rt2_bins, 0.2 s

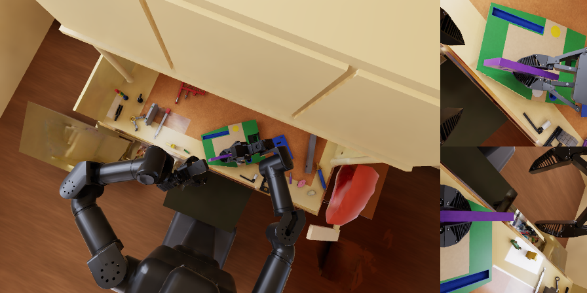R 484 56 83, -43 60 -68, 81 59 0, 12. L 393 125 118, 33 -31 -89, -69 -72 0, 84. Camera 413 46 1126, 11 4 -99, 38 -93 0

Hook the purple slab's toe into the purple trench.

0 128 128 127 125 127 128 255 128 128 128 128 128 128 27
